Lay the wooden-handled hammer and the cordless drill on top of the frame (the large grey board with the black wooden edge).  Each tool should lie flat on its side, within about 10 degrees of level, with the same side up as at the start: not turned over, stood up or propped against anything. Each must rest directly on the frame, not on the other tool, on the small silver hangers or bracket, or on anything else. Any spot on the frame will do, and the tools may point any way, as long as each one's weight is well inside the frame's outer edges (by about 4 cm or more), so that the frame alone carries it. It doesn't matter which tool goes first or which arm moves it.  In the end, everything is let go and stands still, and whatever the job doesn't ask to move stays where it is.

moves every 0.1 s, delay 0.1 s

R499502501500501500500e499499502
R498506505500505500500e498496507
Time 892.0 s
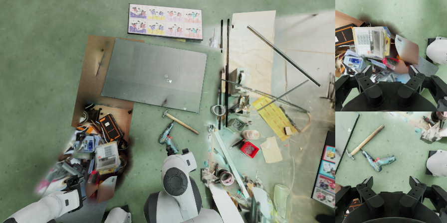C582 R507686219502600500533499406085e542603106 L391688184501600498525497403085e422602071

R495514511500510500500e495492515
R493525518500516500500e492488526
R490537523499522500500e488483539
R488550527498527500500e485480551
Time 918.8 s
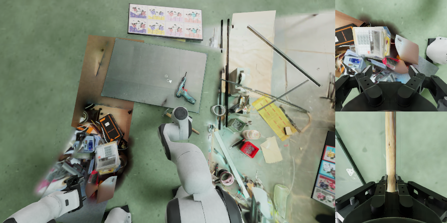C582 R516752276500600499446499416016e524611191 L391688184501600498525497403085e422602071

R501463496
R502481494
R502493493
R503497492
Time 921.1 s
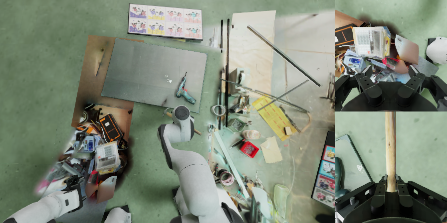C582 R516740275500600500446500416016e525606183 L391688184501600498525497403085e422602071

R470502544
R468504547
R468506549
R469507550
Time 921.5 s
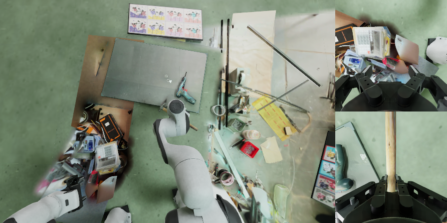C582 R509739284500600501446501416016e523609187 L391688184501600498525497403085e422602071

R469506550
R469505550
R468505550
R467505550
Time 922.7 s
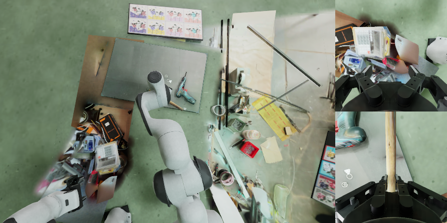C582 R484740319501600500445500416016e512636210 L391688184501600498525497403085e422602071

R486534522
R489530516
R490523513
R491516511
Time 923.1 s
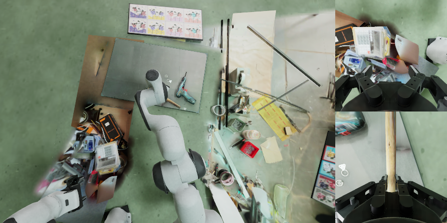C582 R482750324501600500445500416016e510647215 L391688184501600498525497403085e422602071

R492512508
R493510506
R493511505
R493511504
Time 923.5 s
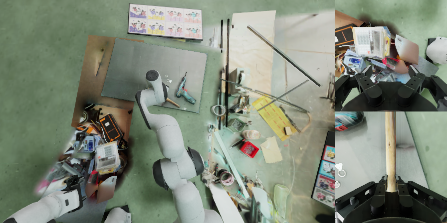C582 R481753326501600500445501416016e510651216 L391688184501600498525497403085e422602071

R493512505
R493511505
R493508505
R493506506
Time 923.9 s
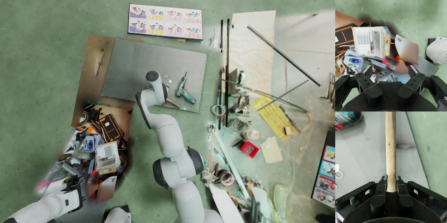C582 R481756325501600499445500416016e510653217 L391688184501600498525497403085e422602071

R493504506
R493503506
R493503506
R494503505
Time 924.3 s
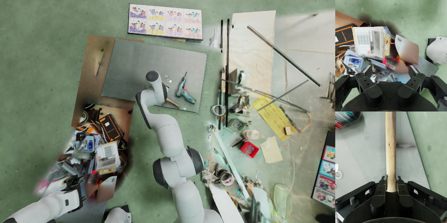C582 R481756326501600499446500416016e510653217 L391688184501600498525497403085e422602071

R496503504
R498502502
hold
hold
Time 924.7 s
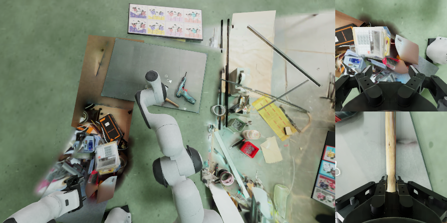C582 R479757327500600500446500416016e510655217 L391688184501600498525497403085e422602071

hold
R501500499500500500529
R501500499500500500529
R501500499500500500529
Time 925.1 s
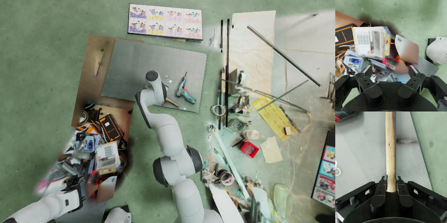C582 R479757327500600500446500416020e510655217 L391688184501600498525497403085e422602071

R501500499500500500521
R500502498499499500510
R500502497
R500502497
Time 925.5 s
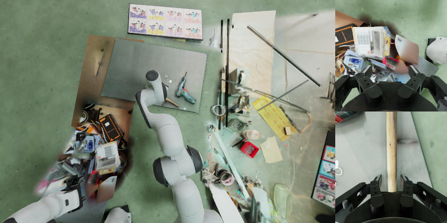C582 R480756327500600500446500416045e510655217 L391688184501600498525497403085e422602071

R500502497
R501502497
R501502497
R501502498
R501501498
R501484499
R500466499
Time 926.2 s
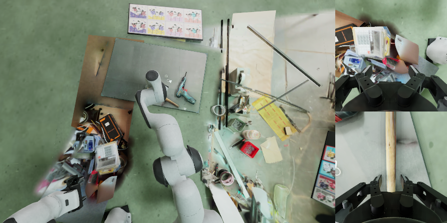C582 R479757327500600500446500416045e510655217 L391688184501600498525497403085e422602071

R502445495
R503427490
R507421475
R511424460
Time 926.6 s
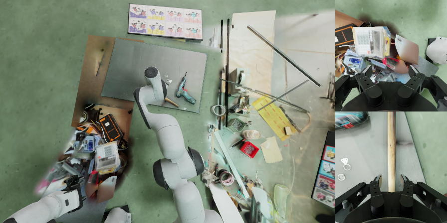C582 R479744328500600500446500416045e511649215 L391688184501600498525497403085e422602071

R514435450
R516445445
R513465456
R509481469
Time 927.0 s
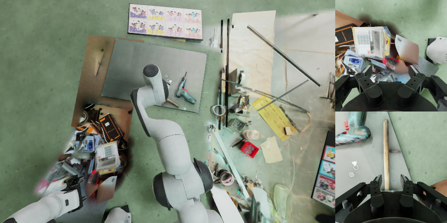C582 R482725319500600500446500416045e513632207 L391688184501600498525497403085e422602071

R506494482
R504501491
R503503496
R502501498
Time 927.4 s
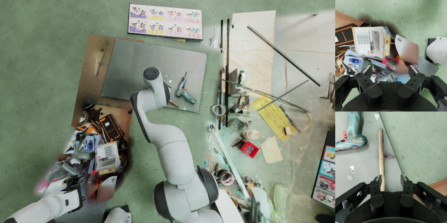C582 R483722313500600498447498416045e514625203 L391688184501600498525497403085e422602071

R502498499
R502496499
R502495499
R502496499
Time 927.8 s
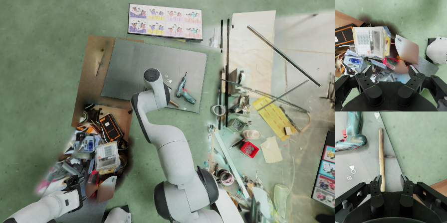C582 R483723313500600499447499415045e514625202 L391688184501600498525497403085e422602071

R501498499
hold
hold
R500502501
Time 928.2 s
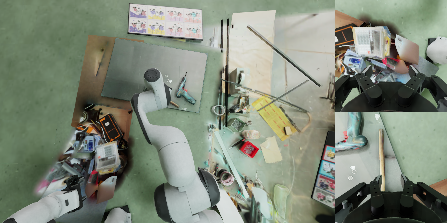C582 R484721312500600500446499416045e514623202 L391688184501600498525497403085e422602071

hold
hold
hold
hold
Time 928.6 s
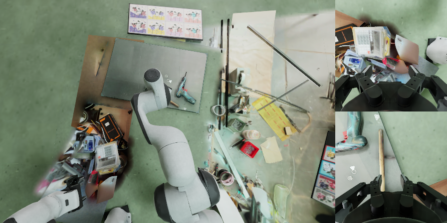C582 R484721312500600499446499416045e514623202 L391688184501600498525497403085e422602071

hold
hold
hold
hold
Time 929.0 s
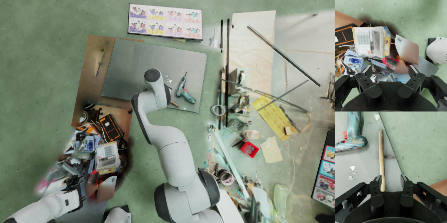C582 R484721312500600499446499416045e514623202 L391688184501600498525497403085e422602071

hold
hold
hold
hold
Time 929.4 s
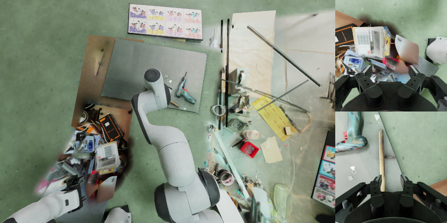C582 R484721312500600500446499416045e514623202 L391688184501600498525497403085e422602071

done
